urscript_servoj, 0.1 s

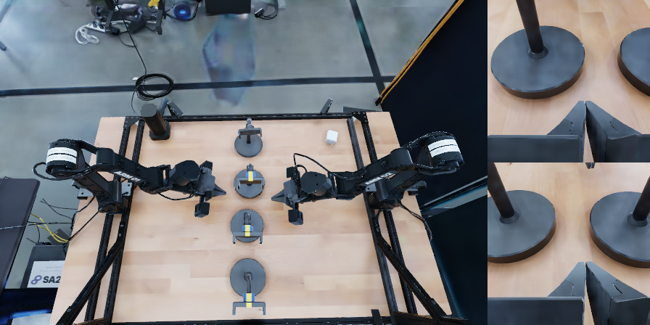R joints 2 90 23 33 3 2, 5 -91 53, 4 83 -56, 100 -5 0, 0. L joints 9 92 23 36 10 6, 32 91 45, -3 -83 -56, -100 3 0, 0. Camera -261 18 923, 42 0 -91, -2 -100 0
servoj([0.0411, 1.5696, 0.3979, 0.5845, 0.0439, 0.0299]) # right
rq_move(255) # right
servoj([0.1628, 1.6097, 0.3986, 0.6230, 0.1662, 0.1044]) # left
rq_move(255) # left

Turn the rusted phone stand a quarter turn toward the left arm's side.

servoj([-0.0737, 1.5438, 0.3802, 0.5819, -0.0529, -0.0454]) # right
servoj([0.2164, 1.6230, 0.4059, 0.6302, 0.2167, 0.1396]) # left
